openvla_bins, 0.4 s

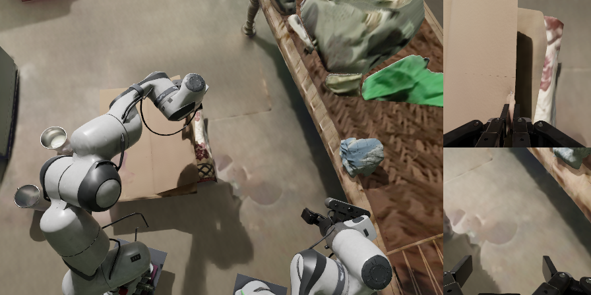R 332 230 900, 2 -10 99, 95 32 2, 88. L -162 -160 1200, -21 15 97, 96 -15 23, 9. Camera 1373, 10 -34 -93

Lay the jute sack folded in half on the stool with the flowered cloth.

128 128 128 128 128 128 255 143 141 171 128 129 128 1
